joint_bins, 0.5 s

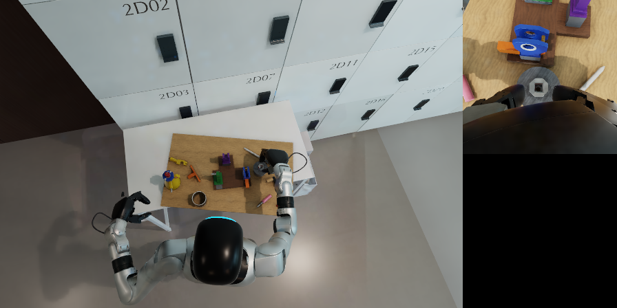R joints -35 -25 11 25 -44 5 32, 375 -135 79, -13 48 -87, 95 30 3, 30, tips -27 66 136, -28 103 128, -55 42 57. L joints 43 41 40 -18 -5 0 -32, 152 287 134, 21 -80 -56, 97 23 3, 29, tips 27 63 128, 31 101 127, 56 43 50. Camera -14 -21 1181, 36 2 -93, 8 -100 1

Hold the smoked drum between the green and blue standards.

128 131 131 133 126 127 122 98 128 128 128 128 128 128 128 128 128 128 128 128 128 128 128 128 92 128 128 128 128 128 128 128 128 128
